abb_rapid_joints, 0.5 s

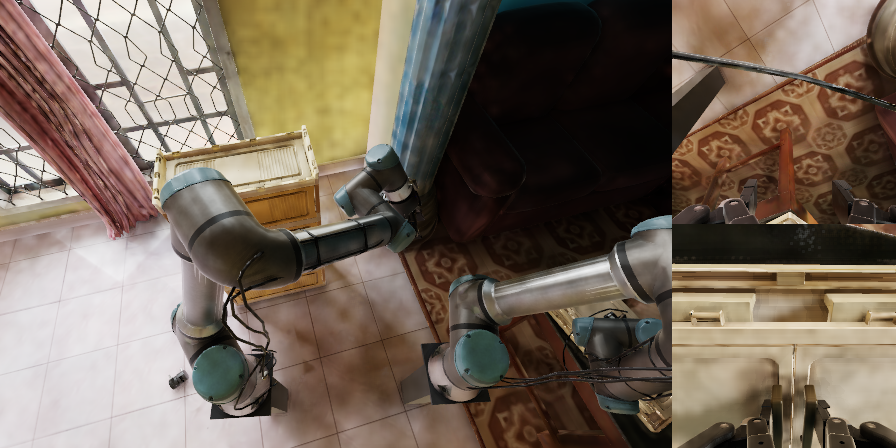R joints -13 -58 132 -189 -73 -33, 85 -862 570, 20 -46 -87, 92 40 0, 37. L joints 33 -68 100 -141 -113 48, 392 -241 771, -16 -47 -87, 95 -31 0, 64. Camera -124 43 1628, 54 -3 -84, -6 -100 0
T_ROB_R: MoveAbsJ [-13.1,-57.8,132.4,-189.5,-72.6,-33.0], vmax, fine, tool0;
T_ROB_R: g_MoveTo 36.8;
T_ROB_L: MoveAbsJ [33.4,-68.1,99.7,-140.9,-113.2,47.9], vmax, fine, tool0;
T_ROB_L: g_MoveTo 64.0;

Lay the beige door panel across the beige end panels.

T_ROB_R: MoveAbsJ [-13.1,-66.6,132.3,-180.6,-72.6,-33.0], vmax, fine, tool0;
T_ROB_R: g_MoveTo 0.3;
T_ROB_L: g_MoveTo 64.4;
